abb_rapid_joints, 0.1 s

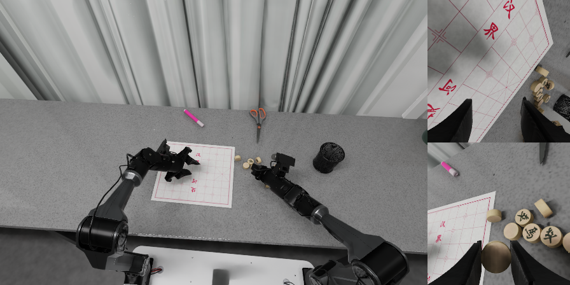R joints 33 79 -43 -21 0 60, 338 -94 91, 71 47 -53, 12 -82 -56, 25. L joints -6 85 -59 -47 51 -24, 330 151 83, 30 -60 -74, 56 -52 64, 41. Camera -116 43 905, 56 3 -82, 6 -100 0
T_ROB_R: MoveAbsJ [33.2,79.4,-43.4,-20.5,0.1,59.9], vmax, fine, tool0;
T_ROB_R: g_MoveTo 24.8;
T_ROB_L: MoveAbsJ [-5.7,84.6,-58.5,-47.3,50.9,-24.2], vmax, fine, tool0;
T_ROB_L: g_MoveTo 40.9;

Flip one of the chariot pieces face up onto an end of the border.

T_ROB_R: MoveAbsJ [34.5,81.4,-41.5,-24.7,-16.8,66.1], vmax, fine, tool0;
T_ROB_R: g_MoveTo 18.0;
T_ROB_L: MoveAbsJ [-6.3,85.6,-58.2,-59.0,57.7,-27.0], vmax, fine, tool0;
T_ROB_L: g_MoveTo 41.1;
